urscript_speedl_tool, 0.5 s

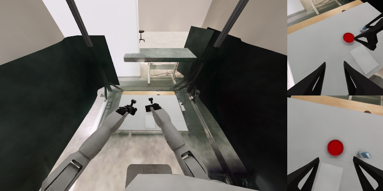R 78 768 504, -13 82 56, 97 0 23, 89. L -97 720 452, 34 74 57, 86 0 -51, 47. Base. Camera 876, 0 75 67, 100 0 0

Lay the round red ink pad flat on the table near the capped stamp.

halt
